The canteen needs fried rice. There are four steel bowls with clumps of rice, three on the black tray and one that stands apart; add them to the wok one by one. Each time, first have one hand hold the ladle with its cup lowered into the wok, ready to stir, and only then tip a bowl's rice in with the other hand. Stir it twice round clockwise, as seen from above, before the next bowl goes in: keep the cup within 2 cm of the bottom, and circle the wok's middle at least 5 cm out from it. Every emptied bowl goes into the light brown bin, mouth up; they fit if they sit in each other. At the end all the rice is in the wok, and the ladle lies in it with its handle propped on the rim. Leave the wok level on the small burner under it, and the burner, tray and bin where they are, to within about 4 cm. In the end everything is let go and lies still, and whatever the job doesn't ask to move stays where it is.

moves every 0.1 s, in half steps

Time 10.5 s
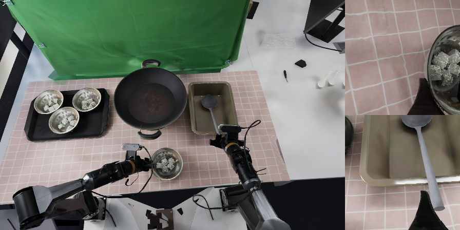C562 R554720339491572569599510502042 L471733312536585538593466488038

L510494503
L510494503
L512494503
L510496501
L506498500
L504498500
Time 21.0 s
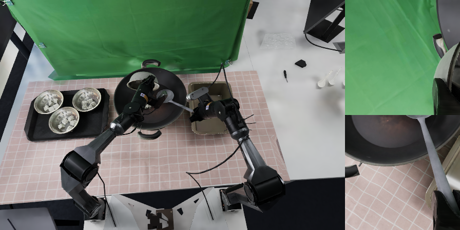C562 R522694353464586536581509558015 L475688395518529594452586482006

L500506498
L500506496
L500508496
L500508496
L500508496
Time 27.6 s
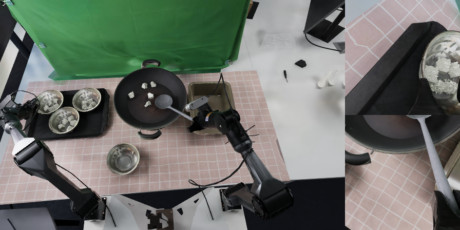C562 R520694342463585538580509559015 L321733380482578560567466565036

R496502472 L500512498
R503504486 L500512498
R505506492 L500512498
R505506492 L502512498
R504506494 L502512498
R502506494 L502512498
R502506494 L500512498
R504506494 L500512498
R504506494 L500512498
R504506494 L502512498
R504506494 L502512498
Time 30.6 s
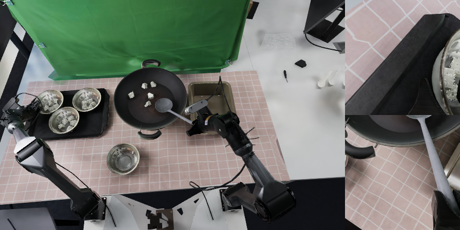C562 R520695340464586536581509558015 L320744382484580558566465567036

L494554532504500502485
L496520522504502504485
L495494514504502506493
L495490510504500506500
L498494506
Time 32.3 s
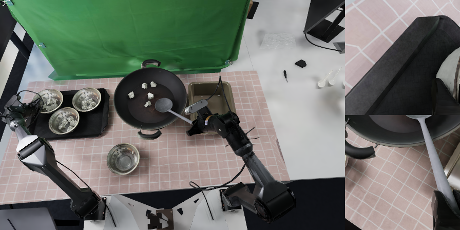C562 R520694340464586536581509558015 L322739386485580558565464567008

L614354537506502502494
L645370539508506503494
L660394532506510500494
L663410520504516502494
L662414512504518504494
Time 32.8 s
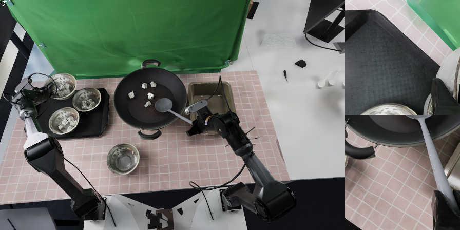C562 R520694340464586536581509558015 L351716393489578562570462560008

L664416507504520506494
L666418503506522506494
L666422505505530512494
L666426507507536519494
L668430513510548531494
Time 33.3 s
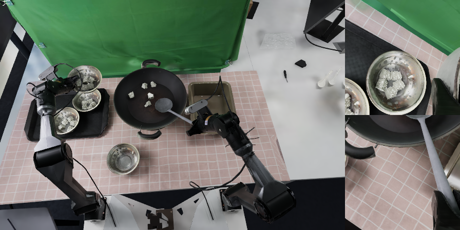C562 R520694340464586536581509558015 L386700395497575566584466543008

L669434519511558541494
L666438527514570555494
L662438534519578568494
L649438541524580576494
L639448545526582580494
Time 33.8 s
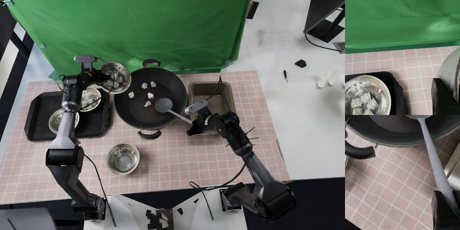C562 R520695340464586536581509558015 L420690402505570572600502491008

L629458544528580584494
L623462542529578586494
L618466533531576587494
L616466529535574587494
L613470517539572587494
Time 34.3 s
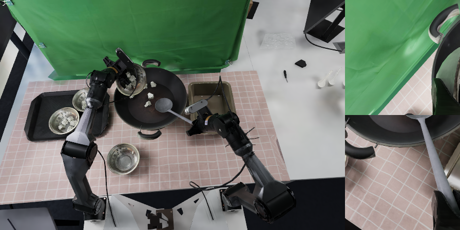C562 R520695340464586536581509558015 L446687408510563577562557446008

L612472507543570590494
L605482488545568592494
L600492474547564592494
L595494461549560592494
L594490453553558592494
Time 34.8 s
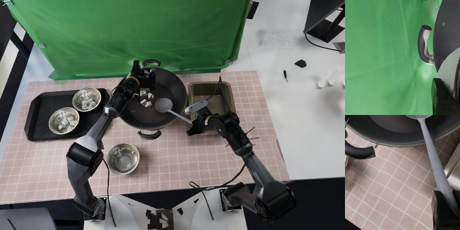C562 R520695340464586536581509558015 L466690404513550586488587451008

L579484458548548578494
L567482463539540563494
L542478477525524534494
L523478488515514515494
L513478493510508503494
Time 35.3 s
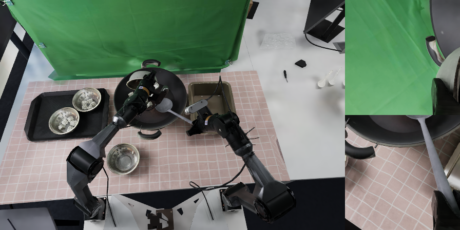C562 R520695340464586536581509558015 L475690399516540591452583472008

L510480495508506501494
L510480495506506500494
L510482495506506500494
L511482493506506500494
L511482493506506498494
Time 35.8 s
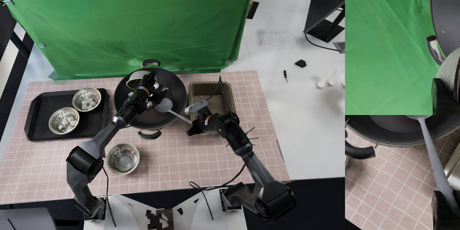C562 R520695340464586536581509558015 L475690400516539591451583473008

L510482495506506498494
L510482495506506498494
L508482495506506500494
L508482495506504500494
L508482495506504500494
L508482495506504500494
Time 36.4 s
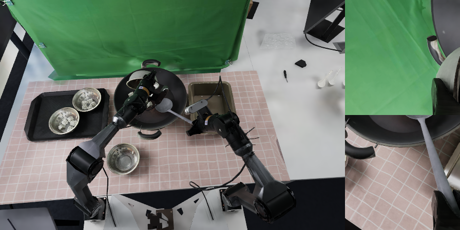C562 R520695340464586536581509558015 L475690400516539591451583473008

L509482493506506500494
L509482493506506500494
L509484493504504500494
L510484495504504500494
L510482495506506500494
L510482495506506500494
L508482495504504498494
L508484495504504500494
L510484495506506500494
L508482495506506500494
L508484495504504498494
R493502487 L489472483499498482494
R486504475 L470462474495490465494
R453506454 L433444453485476435494
R424504438 L404432441477466412494
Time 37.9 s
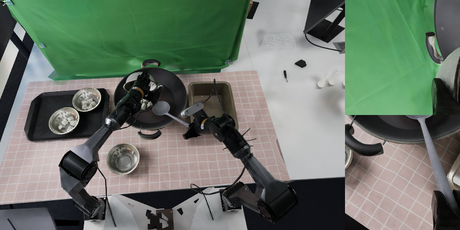C562 R515695335465587535580509559015 L468685395516541590472589465008

R399500456 L386440419470460397494
R389500480 L383456403466456393494
R388498526 L390486389462458395494
R392498554 L397506382462462399494
R415498586 L407524375463466405494
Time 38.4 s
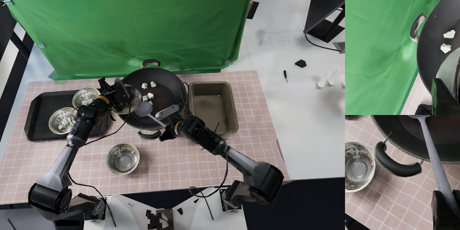C562 R493695336465587536581509558015 L443680374521550584549569447008

R438498606 L413534373465468411494
R479498617 L424544372464468415494
R511496619 L432550372462466419494
R550498604 L446562371458462421494
R578498588 L456572370452458422494
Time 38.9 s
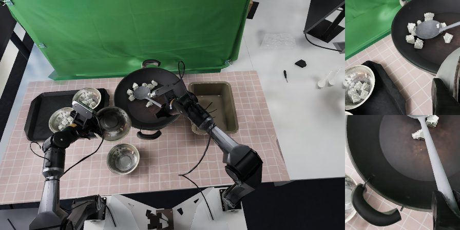C562 R493695359465586537582508557015 L425691347529559575589512456008

R602500554 L480590374447450428494
R616500527 L499604380443444431494
R617502485 L516620393444442442494
R614502453 L519632405448442452494
R590504419 L515646429458454467494
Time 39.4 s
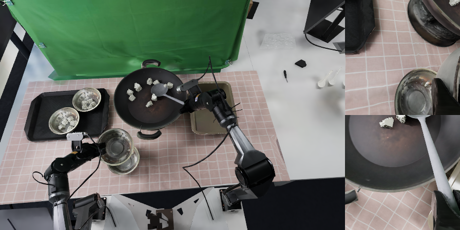C562 R515696361465586536581509558015 L426714323531572562593462498008

R570504397 L508654452471464480494
R531504382 L500638478489478491494
R501502376 L496622494498488498494
R461500385 L496582506504494500494
R436500397 L493554508
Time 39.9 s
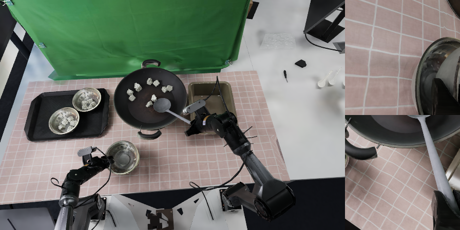C562 R517695338464586536580509559015 L428739318529575559589456512008

R411500429 L494524506504498502518
R397498458 L496510502502500502518
R390496502502504502490 L494488494500500502514
R385496535 L493472487
R402496571 L452448498498492504506
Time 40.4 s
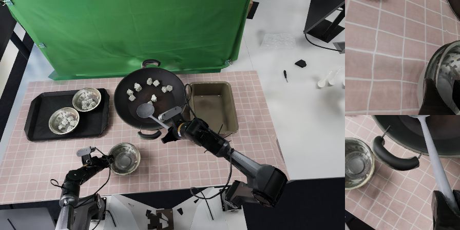C562 R496695334465587535581509558015 L425737319527574561589456514027

R421496594 L411432511498486504506
R458496609 L367446536498476506505
R489496619 L345468554495474508500
R532496613 L330490567495470508500
R560496603 L324498577497466508500
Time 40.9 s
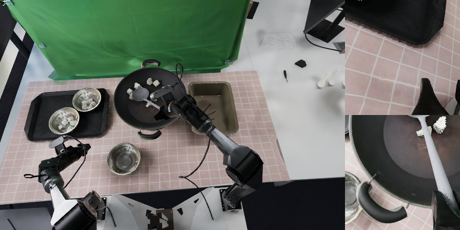C562 R491696357465586537582508557015 L397728329513577563585459532033

R591498571 L317504582499464508500
R607498546 L315510584499462508500
R614500505 L317514582497462508500
R617500471 L319520582497462508500
R603502436 L348520569498466506500
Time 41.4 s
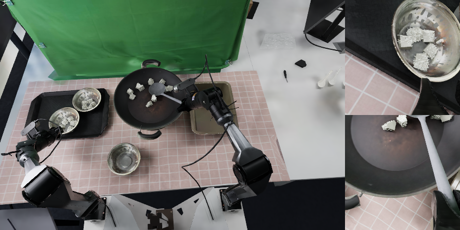C562 R513696363465586536581509558015 L360730347495578563576462553033

R585502410 L378520553496472506500
R549502389 L428514527496484504500
R523502377 L465508509498492504500
R487502383 L488506501
R458500389 L492504497
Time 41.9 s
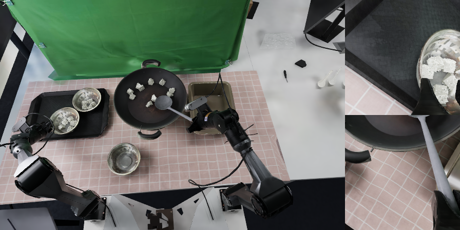C562 R519695341464586536580509559015 L349732352489578561571463560033

R446498418 L494504498
R450498444 L494504498
R468498471 L494504498
R483496487 L494504498
R492496495 L494504498
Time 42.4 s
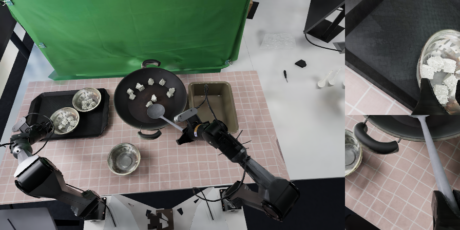C562 R511695331464587535581509558015 L349732352489578561571463560033

R498496500 L494504500
L496504498
L498504498
hold
hold
hold
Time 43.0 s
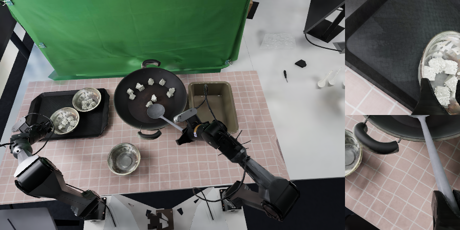C562 R511695331465587536581509558015 L348732352488578561571464560033

hold
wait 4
L497532512
L494562524
L493582534
L495588540
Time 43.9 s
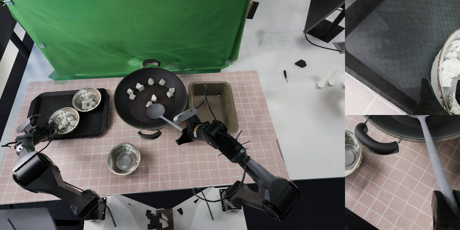C562 R511695331465586536581509558015 L346743355487579560572465561033

L498554530502498498489
L499522518502498500489
L501500510502498500494
L502496506
L502496506
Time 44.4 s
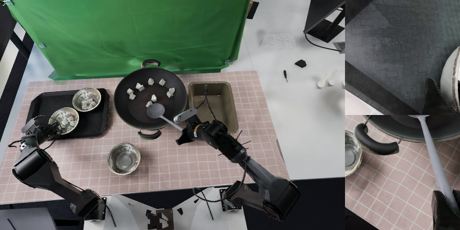C562 R511695331464586536581509558015 L346748357487579560571466561023

L502496506
L502496506502500498478
L502496506502500498478
L502496506502500498491
L502496506502500498492
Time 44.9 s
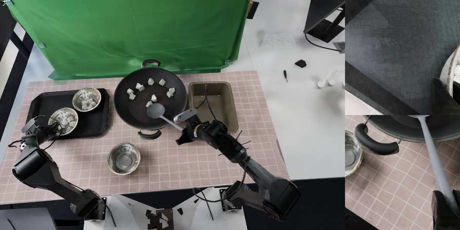C562 R511695331464586536581509558015 L346748357487579560571466561010

L502496506502500498492
L502480504
L502462504
L512416505502502500492
L522372506504508502493
L561352515506518504494
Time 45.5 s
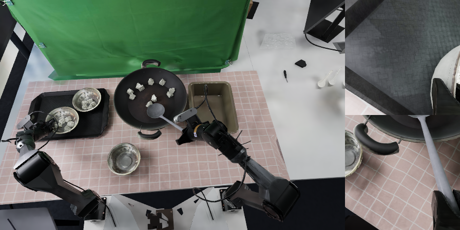C562 R511695331464586536581509558015 L347736358488579561573465559007

L598352524508526503495
L630366536506526502495
L641378543506524500495
L643386549504518502495
L641388551504514502495
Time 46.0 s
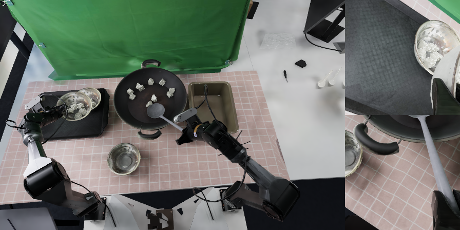C562 R511695331464586536581509558015 L373712367498577564582465544007

L640392555505520508495
L640398557507526517495
L641408565510536529495
L643414569513546537495
L642428579516556549495
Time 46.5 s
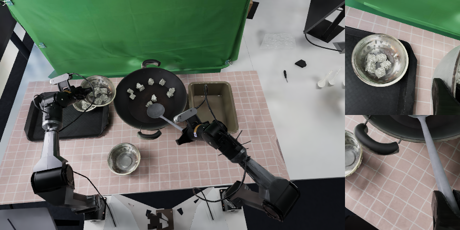C562 R511695331464586536581509558015 L404694382503573568596479519007

L642440583518564558495
L638448587521572568495
L634452588522576574495
L628458582526576580495
L625462576530576583495
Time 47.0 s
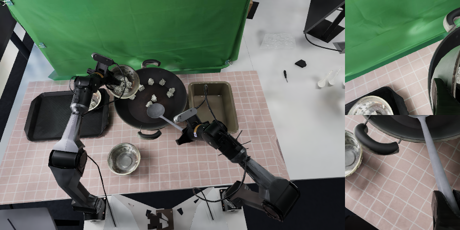C562 R511695331464586536581509558015 L433687401508567574591526467007

L622466561532574585495
L616468551536572585495
L610472532537570587495
L607472522541568587495
L602476500547564588495
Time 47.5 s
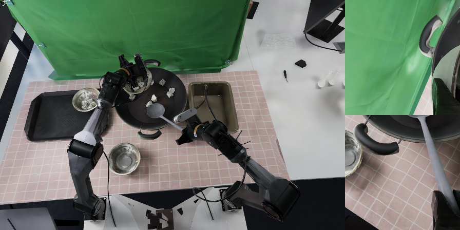C562 R511695331464586536581509558015 L457688409513558580532574441007

L598478483549562588495
L593486465551558590495
L588484453553556590495
L572478455547546574495
L559472462540536559495
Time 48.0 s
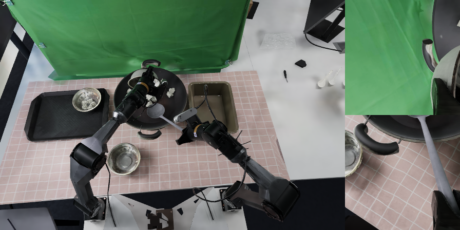C562 R511695331464586536581509558015 L475692403516544588461585465007

L534468479528522532495
L515468489517512513495
L504470494510506501495
L502472494508502499495
L500472494506502498495
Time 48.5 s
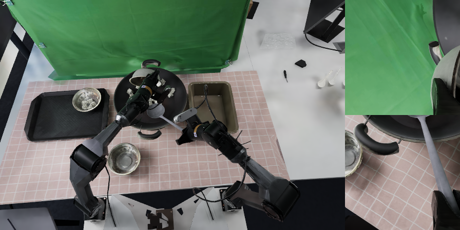C562 R511695331464586536581509558015 L478691401518539590450583474007

L500474494506502498495
L502474494506502498495
L502474494506502498495
L502474494506502496495
L502474494506502496495
L502474494506502496495
L502474494506502498495
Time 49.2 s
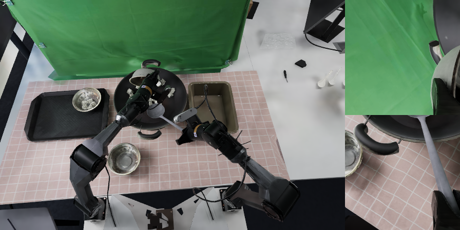C562 R511695331464586536581509558015 L478691401517539590450583474007

L502474494506502498495
L502474494506504498495
L502474494506504498495
L502474494506502498495
L502474494506502498495
L502476494506502496495
L502476494506502496495
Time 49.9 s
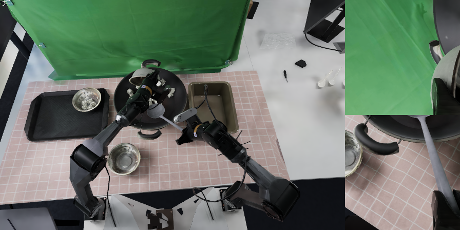C562 R511695331464586536581509558015 L478691401517539590450583474007

L502476494504502498495
L502474494506504498495
L502474494506504498495
L502472494506502496495
L502474494504502496495
L502474494504502496495
